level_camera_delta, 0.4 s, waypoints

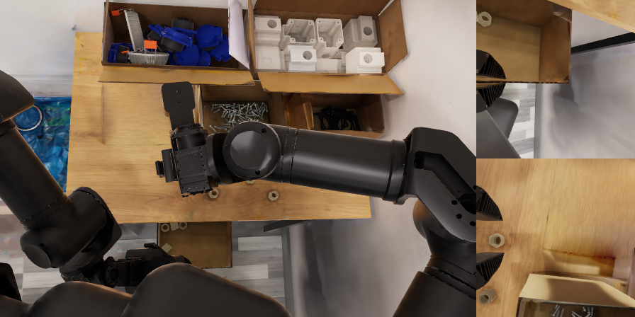R 14 814 171, -8 99 15, 97 5 22, 36. L 30 924 -23, 64 76 2, 4 -1 -100, 4. Camera 865, 15 96 23, 99 -15 0

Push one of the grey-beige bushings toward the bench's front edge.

R499515521506506501475 L500500500500500500496
